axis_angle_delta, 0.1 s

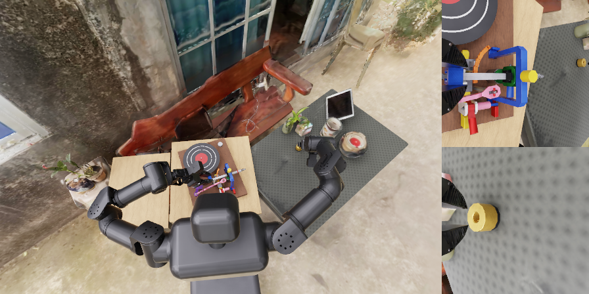R 559 -568 69, 51 -7 -86, 12 99 0, 20. L 348 27 170, 18 -67 -72, -97 -24 -2, 22. Camera -93 -20 1300, 49 -3 -87, -9 -100 -2

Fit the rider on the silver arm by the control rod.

right position: 0.0 0.0 0.0; gripper: 2.1
left position: 0.0 -0.1 -0.1; rotation: -0.98 -0.19 0.09 0.4; gripper: 0.0
